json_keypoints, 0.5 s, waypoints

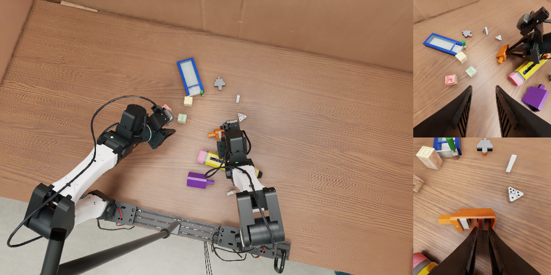R 343 -114 25, 58 24 -78, 37 -93 -2, 19. L 311 93 131, 48 -52 -71, -66 -74 9, 37. Camera 55 -100 1172, 23 5 -97, 21 -98 0
{"right": {"points": [273.9, -142.8, 119.1, 335.9, -95.6, 25.8, 350.2, -131.6, 25.2]}, "left": {"points": [253.4, 155.3, 216.1, 292.3, 72.0, 133.8, 330.0, 114.3, 128.5]}}

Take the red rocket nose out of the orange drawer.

{"right": {"points": [280.4, -140.2, 122.1, 343.3, -92.2, 29.9, 357.6, -127.8, 29.1]}, "left": {"points": [253.8, 156.0, 215.7, 291.9, 71.8, 133.9, 330.4, 114.5, 128.4]}}
